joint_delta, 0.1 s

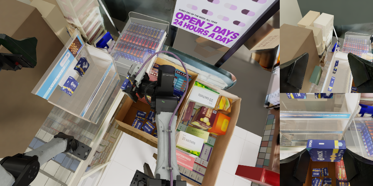R joints 22 102 91 -29 -62 -37, 358 62 585, 1 95 -30, 100 -1 1, 68. L joints 17 71 125 -59 -3 0, 256 315 875, 94 33 -8, 34 -94 0, 87. Camera 159 -87 1228, 27 13 -95, 43 -90 0

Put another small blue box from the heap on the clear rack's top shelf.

R546476454805486714496
